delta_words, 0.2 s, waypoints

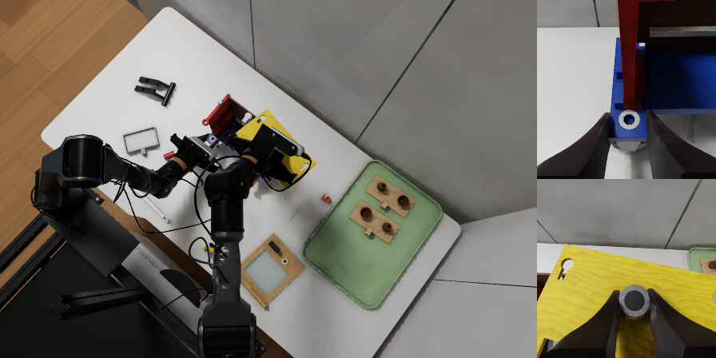R 14 878 267, 40 73 55, 82 -1 -58, 24. L -170 1129 362, 53 50 69, 79 0 -61, 30. Camera 1191, 0 98 22, 100 0 0

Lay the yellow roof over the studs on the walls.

R left 27 down 2 away 27 tipaway 2 ccw 3 close 24 L right 0 tipaway 0 close 30
